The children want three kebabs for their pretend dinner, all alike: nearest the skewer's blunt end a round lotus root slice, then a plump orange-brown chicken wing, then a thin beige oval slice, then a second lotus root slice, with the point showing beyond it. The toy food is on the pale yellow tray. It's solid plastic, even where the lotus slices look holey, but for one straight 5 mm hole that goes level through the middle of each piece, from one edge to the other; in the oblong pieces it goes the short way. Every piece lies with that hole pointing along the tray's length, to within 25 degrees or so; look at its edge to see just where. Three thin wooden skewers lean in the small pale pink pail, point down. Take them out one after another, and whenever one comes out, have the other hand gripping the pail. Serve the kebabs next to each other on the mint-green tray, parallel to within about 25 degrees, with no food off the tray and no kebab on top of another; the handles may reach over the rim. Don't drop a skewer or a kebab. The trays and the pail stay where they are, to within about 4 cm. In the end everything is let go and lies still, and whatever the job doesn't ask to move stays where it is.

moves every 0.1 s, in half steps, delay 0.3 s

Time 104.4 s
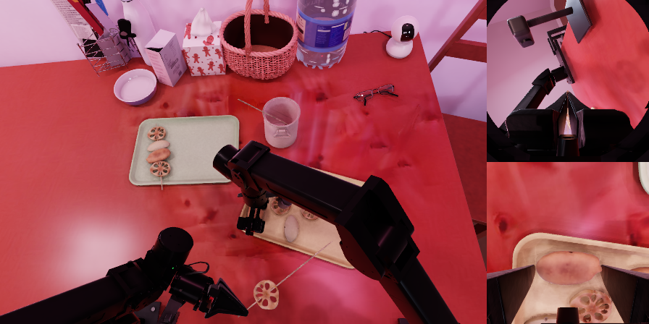C560 R489691325500600500523500597073 L484668266586530459513409460001

R500500500500500500495
R502476498500498500506
R504450498
R536434493500484498500
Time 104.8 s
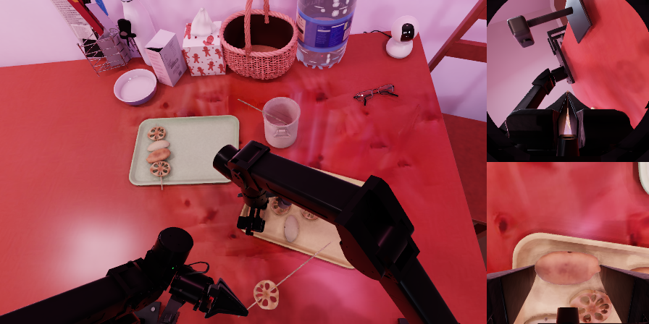C560 R489691325500600500523500597071 L484668266586530459513409460001

R565430488502470496500
R597440483501454490500
R611448480503444488500
R617448480503440488500
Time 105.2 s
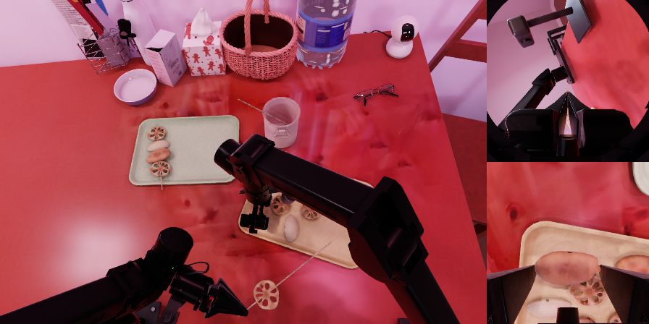C560 R493683324501600500517500599071 L484668266586530459513409460001

R617448480503438488500
R614448470505434488500
R609450460505432488500
R589452440505432488500
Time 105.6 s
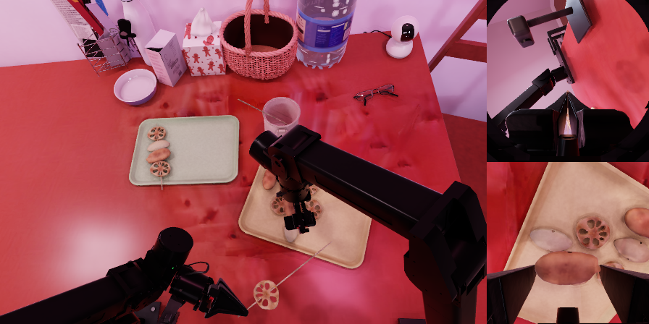C560 R514673320507600501484500599071 L484668266586530459513409460001

R574456423503432486500
R534470433503450490500
R504484449503468494500
R496494476504486498500
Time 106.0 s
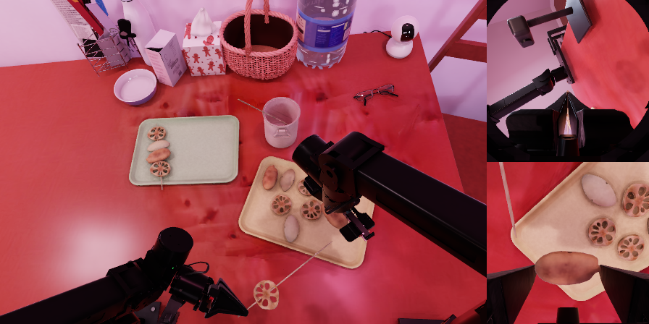C560 R533665310512599506447502585071 L484668266586530459513409460001

R500492496504494498500
R502492504
R502492504
R500494504
